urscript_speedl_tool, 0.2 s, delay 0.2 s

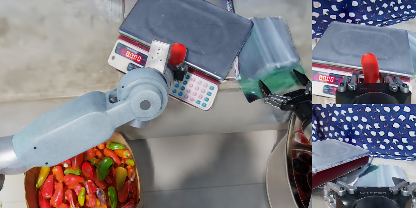R 337 824 439, -30 29 91, 95 1 32, 104. L 48 766 448, 25 72 65, 94 -1 -34, 45. Camera 1381, 0 92 39, 100 0 0

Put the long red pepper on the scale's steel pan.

speedl(in_tool([0.000, 0.000, 0.000, 0.00, 0.00, 0.00]), a=5) # right
rq_move(0) # right
speedl(in_tool([0.084, 0.055, 0.094, -0.01, -0.01, -0.01]), a=5) # left
rq_move(169) # left
